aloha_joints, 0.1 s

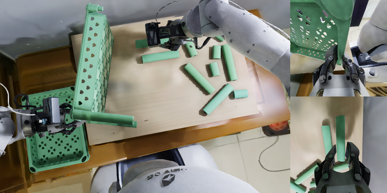R joints -27 -54 8 -71 -40 -45 38, 510 -93 283, 14 51 -85, 99 -9 10, 29. L joints 51 -23 -9 -90 76 -45 52, 297 175 377, -6 -97 -22, -100 6 0, 4. Camera 201 27 1153, 15 -3 -99, -20 -98 0
[0.882, -0.406, -0.159, -1.572, 1.326, -0.790, 0.901, 0.03, -0.467, -0.948, 0.148, -1.233, -0.690, -0.781, 0.670, 0.23]

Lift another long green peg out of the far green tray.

[0.882, -0.406, -0.159, -1.573, 1.326, -0.790, 0.901, 0.00, -0.319, -1.084, -0.086, -0.904, -0.635, -0.998, 0.453, 0.00]
